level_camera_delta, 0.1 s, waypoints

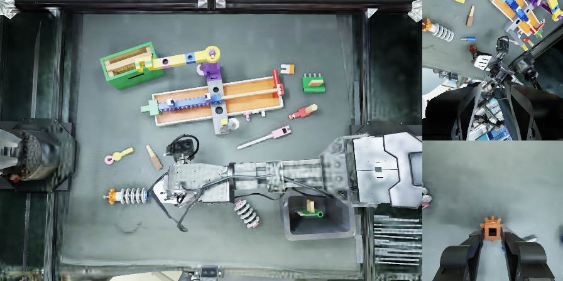R -50 670 -97, 4 96 -26, -99 0 -15, 22. L -307 388 11, 68 73 -1, 51 -46 73, 27. Camera 717, 0 100 7, 100 0 0

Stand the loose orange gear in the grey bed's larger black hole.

R500485500500500499478 L500500500500501500501
